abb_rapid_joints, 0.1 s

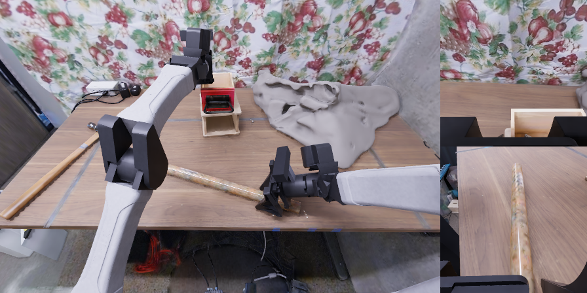R joints 9 93 37 2 -49 -45, 295 -94 19, 26 80 -53, 95 -32 -3, 64. L joints -17 147 151 -27 -18 -8, 665 89 201, 93 3 -37, 4 -100 1, 27. Camera 6 23 545, 69 1 -73, 0 -100 -1
T_ROB_R: MoveAbsJ [8.9,92.7,36.5,2.2,-49.1,-44.6], vmax, fine, tool0;
T_ROB_R: g_MoveTo 63.8;
T_ROB_L: MoveAbsJ [-17.4,146.9,150.5,-26.9,-17.8,-8.2], vmax, fine, tool0;
T_ROB_L: g_MoveTo 26.6;

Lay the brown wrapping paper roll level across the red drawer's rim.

T_ROB_R: MoveAbsJ [8.8,94.5,36.6,5.5,-48.9,-45.0], vmax, fine, tool0;
T_ROB_R: g_MoveTo 63.5;
T_ROB_L: MoveAbsJ [-17.6,142.3,148.4,-26.2,-19.2,-6.6], vmax, fine, tool0;
T_ROB_L: g_MoveTo 26.1;
